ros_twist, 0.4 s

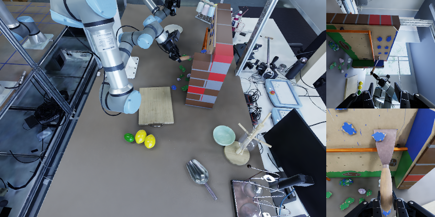R 478 -198 268, 65 -10 -75, -15 -99 0, 29. L 429 304 352, 34 -94 3, 0 4 100, 54. Camera 420 -1129 1000, -3 58 -82, 100 6 1

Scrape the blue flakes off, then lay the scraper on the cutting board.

right_twist: {linear: {x: -0.021, y: 0.086, z: 0.022}, angular: {x: -0.01, y: -0.07, z: 0.00}}
right_gripper: {position: 0.000}
left_twist: {linear: {x: 0.000, y: 0.000, z: 0.000}, angular: {x: 0.00, y: 0.00, z: 0.00}}
left_gripper: {position: 0.055}
